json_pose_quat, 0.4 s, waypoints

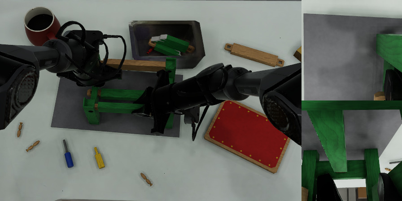R 335 58 88, 5 68 -73, -100 7 0, 14. L 422 167 63, 27 -3 -96, -3 -100 2, 14. Camera -23 23 955, 40 1 -92, 2 -100 0
{"right": {"position": [0.335, 0.058, 0.088], "rotation": [0.270, -0.634, 0.681, 0.250], "gripper": 0.014}, "left": {"position": [0.422, 0.167, 0.063], "rotation": [0.014, 0.991, -0.012, 0.134], "gripper": 0.014}}

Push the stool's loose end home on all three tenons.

{"right": {"position": [0.329, 0.062, 0.092], "rotation": [0.273, -0.644, 0.664, 0.264], "gripper": 0.000}, "left": {"position": [0.424, 0.142, 0.067], "rotation": [0.026, 0.989, -0.015, 0.144], "gripper": 0.000}}
